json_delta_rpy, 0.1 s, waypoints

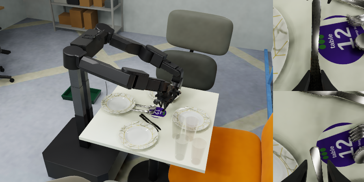R 541 -23 88, 1 -4 -100, -95 32 -3, 29. L 562 90 60, -9 -68 -73, -99 13 0, 14. Camera 880 -1459 1221, -29 77 -56, 94 35 0

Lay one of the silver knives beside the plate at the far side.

{"right": {"position": {"x": -30.3, "y": -5.2, "z": 4.0}, "rotation": {"roll": 1.8, "pitch": 0.6, "yaw": -24.2}}, "left": {"position": {"x": 29.5, "y": 20.5, "z": -0.3}, "rotation": {"roll": -0.2, "pitch": 1.1, "yaw": 21.9}, "grip": 0.00}}
